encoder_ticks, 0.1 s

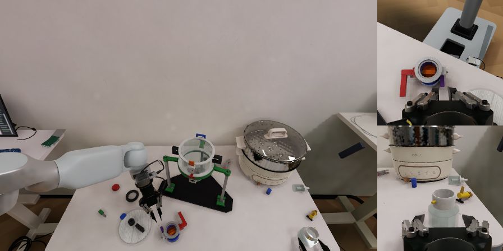R joints -104 57 39 88 37 21 -7, 351 -478 22, 94 -5 -33, -6 -100 0, 77. L joints -15 -57 80 -72 -17 -30 71, 401 127 76, -41 -25 -88, -49 87 -2, 18. Camera 100 -9 833, 76 2 -65, 2 -100 -1
862,2694,2492,3045,2472,2282,1972,77,1873,1395,2956,1230,1853,1706,2851,18

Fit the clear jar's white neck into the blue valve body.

880,2692,2485,3034,2472,2277,1971,77,1873,1395,2956,1230,1853,1706,2851,18
